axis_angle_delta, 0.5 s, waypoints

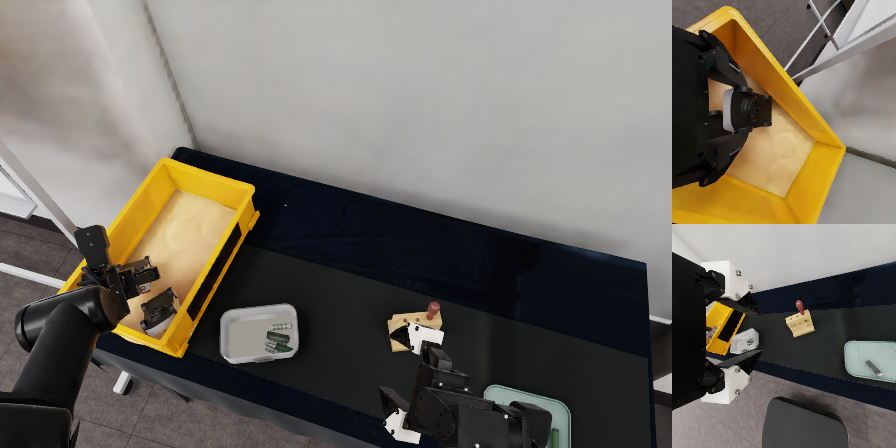R 438 8 228, 40 37 -84, -90 -3 -44, 83. L 487 601 90, 46 36 -81, 62 -79 0, 76. Camera 179 20 1058, 51 17 -84, 31 -95 0

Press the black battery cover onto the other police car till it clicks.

right gripper: 8.2
left position: -0.1 0.0 -0.2; rotation: 0.97 -0.20 0.14 0.3; gripper: 8.3
